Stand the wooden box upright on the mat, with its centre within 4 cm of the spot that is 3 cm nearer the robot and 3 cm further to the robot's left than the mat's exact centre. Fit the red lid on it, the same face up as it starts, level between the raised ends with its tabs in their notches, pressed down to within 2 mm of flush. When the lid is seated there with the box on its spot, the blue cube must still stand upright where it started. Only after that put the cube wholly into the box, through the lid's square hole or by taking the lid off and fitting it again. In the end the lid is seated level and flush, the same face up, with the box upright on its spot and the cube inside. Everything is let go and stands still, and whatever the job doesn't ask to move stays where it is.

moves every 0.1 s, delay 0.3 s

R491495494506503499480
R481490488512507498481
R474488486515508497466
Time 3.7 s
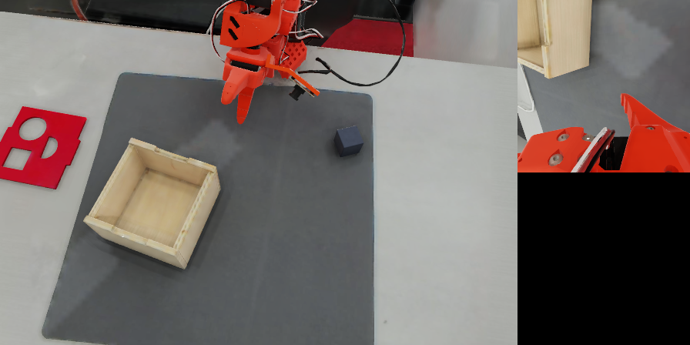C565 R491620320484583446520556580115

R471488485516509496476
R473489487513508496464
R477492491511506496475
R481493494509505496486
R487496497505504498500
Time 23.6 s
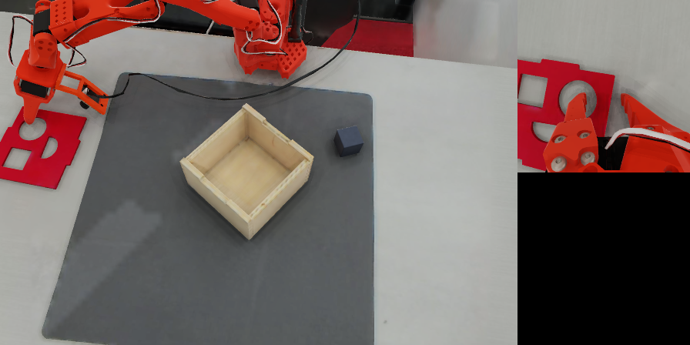C565 R415634335453588490502513599031

R500500500
R501504500
R502505500
R503506501
R503506501
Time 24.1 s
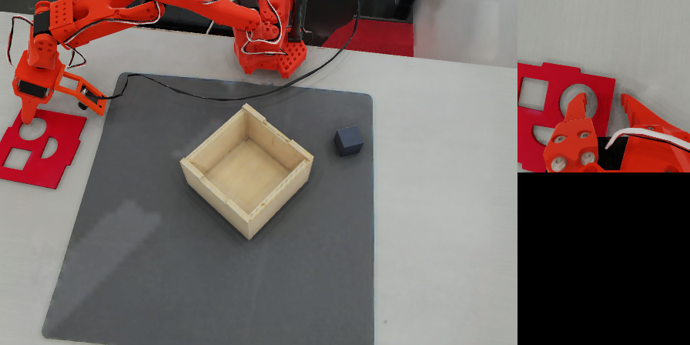C565 R414634334452587489502513599031

R507505501501500495500
R512505502502500492500
R509504502501500494488
R505503501501500497488
R504503501500500498492
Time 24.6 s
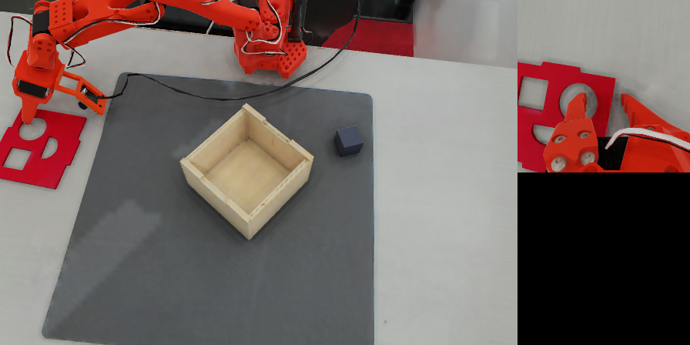C565 R415634335454588490502513599031

R503503501
R503503501
R502503501
R502503500
R502503500500500499480
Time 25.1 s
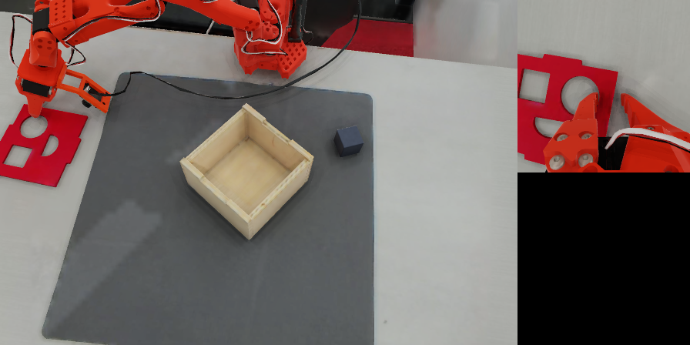C565 R416634335456589490502512599020

R501502500500500499480
R501502500500500499486
R501502500500500499486
R501502500500500499486
hold
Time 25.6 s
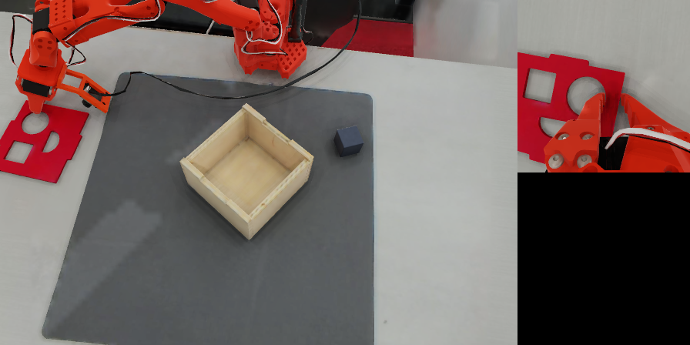C565 R416634335456589490502512599014

hold
R501495500
R501490500
R500479500
R498468500499500503490
R494473499499500506490
R492481499499500507490
R494487499499500505490
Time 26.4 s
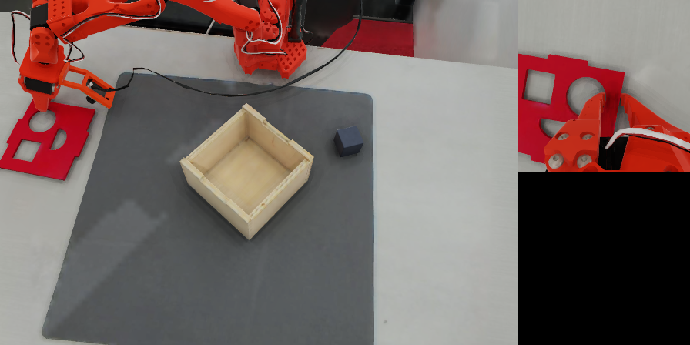C565 R419633336463593492503510599014

R494487499499500505490
R493488499499500506490
R493488499499500506490
R495490499499500504490
R496493499499500503490
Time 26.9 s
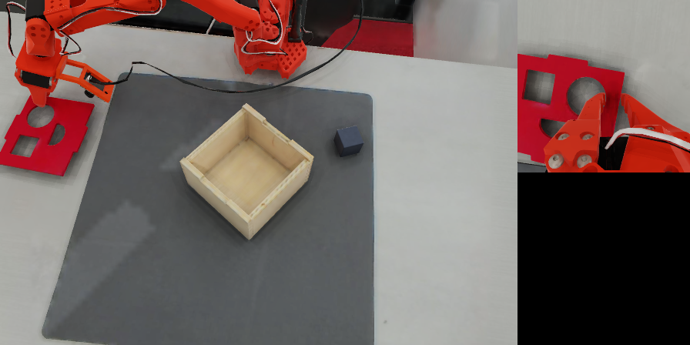C565 R419630336463593492503510599014

R499497499
hold
hold
hold
hold
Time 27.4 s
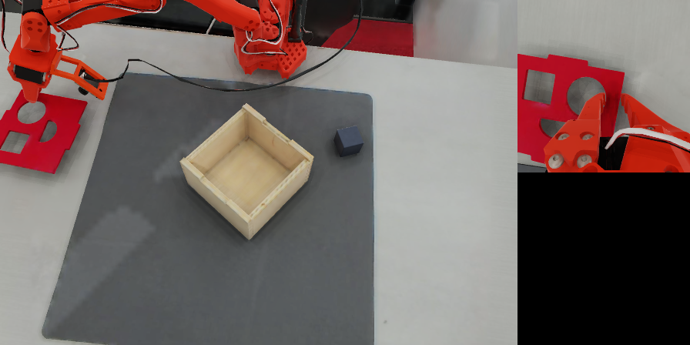C565 R418627335458590491503512599014

R511495491501495500490
R521490482501491500490
R523486477501489500490
R526486473501487500490
R530485471501485501490
R525486475500487501490
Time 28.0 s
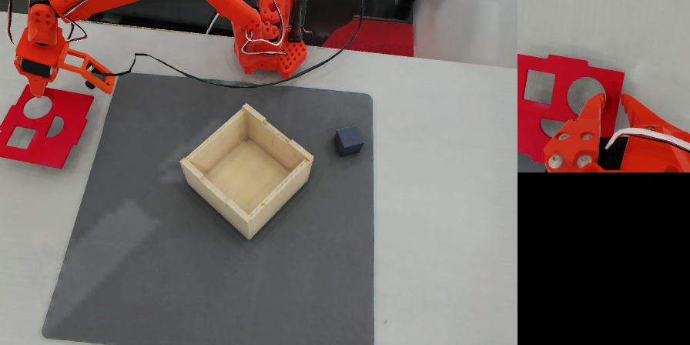C565 R422625335459591490501511599014

R526487476500487500490
R531486475501485500490
R528488477501486500490
R530491478501485500490
R535493478501483499490
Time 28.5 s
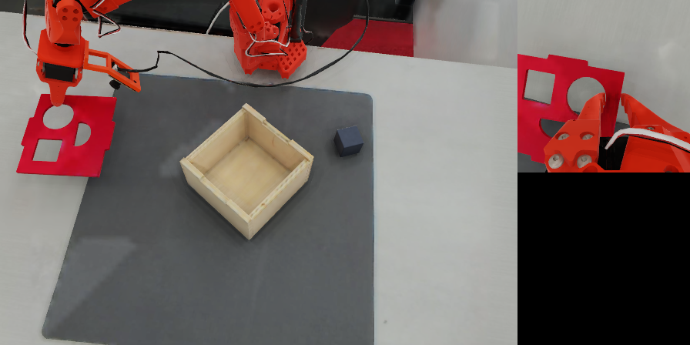C565 R433617327460590484484510598014

R531494480501485500490
R532497482501484500490
R537498482501482500490
R532499484501484500490
R532499485501484500490
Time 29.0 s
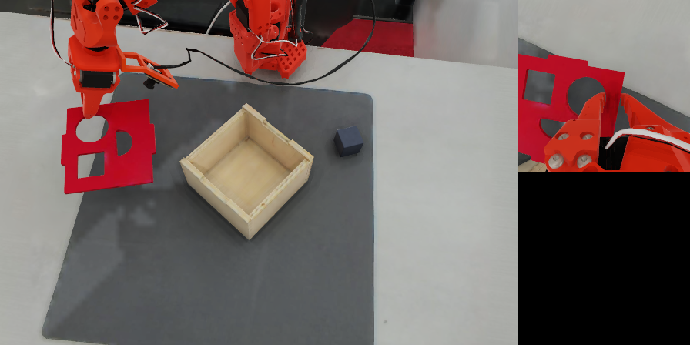C565 R447613319464590477465509593014

R538500485501481500490
R530500488501484500490
R530500491501484500490
R534499491501482500490
R529500491501484500490
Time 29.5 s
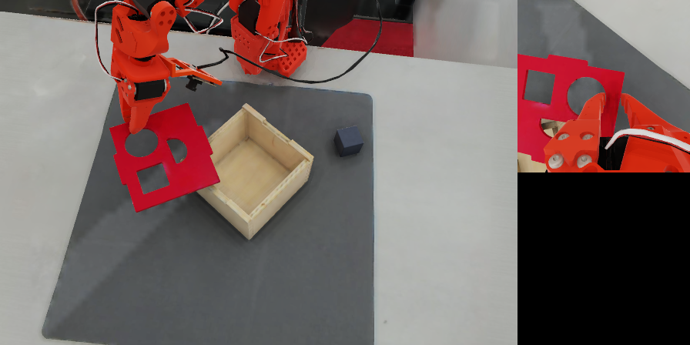C565 R461613314470590470444508582014

R524500493501487500490
R524500495501487500490
R522500496501487500490
R519500496501489500490
R516501496501491500490
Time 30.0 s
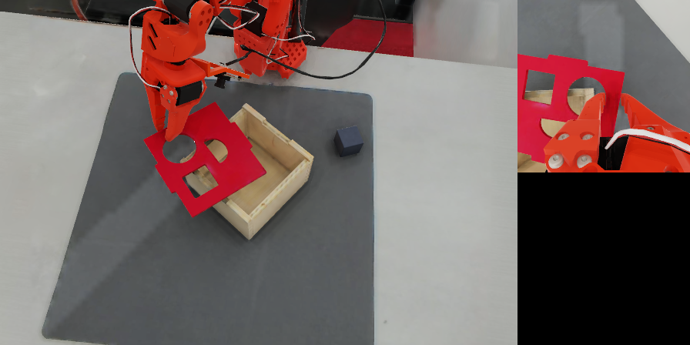C565 R472612311475591466429507570014

R515502497501491500490
R514503497501492500490
R513503497500492500490
R514504497501492500490
R512503497500493500490
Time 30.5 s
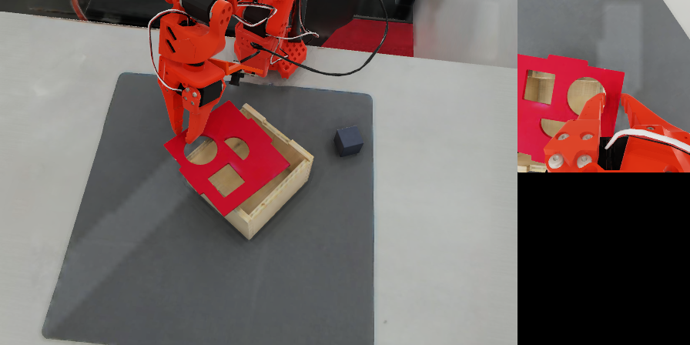C565 R478613310479591464422507562014

R509501497500494500490
R507500497500495500490
R507500497500495500490
R507500497500495500490
R506500497500496500490
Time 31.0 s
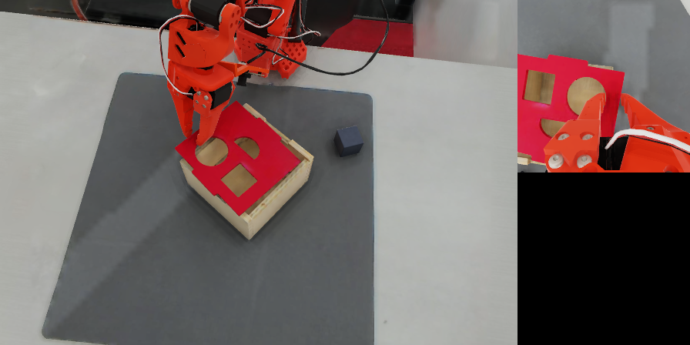C565 R480614311481591464420507559014

R504500498
R503500499
hold
hold
hold
